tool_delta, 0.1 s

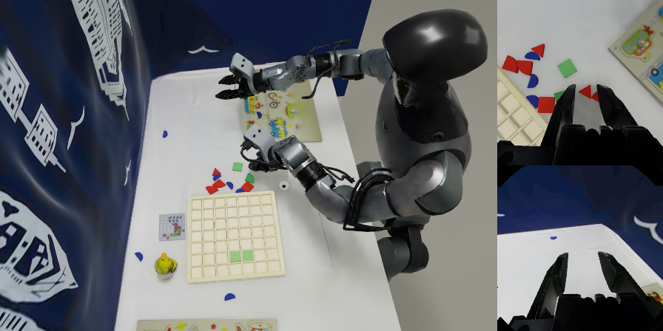R -77 751 770, -92 37 15, 16 0 99, 45. L 18 833 580, -45 80 39, 65 -1 76, 32. Camera 854, 0 83 56, 100 0 0

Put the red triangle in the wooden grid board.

R500500500500500500501 L499498504503500497501
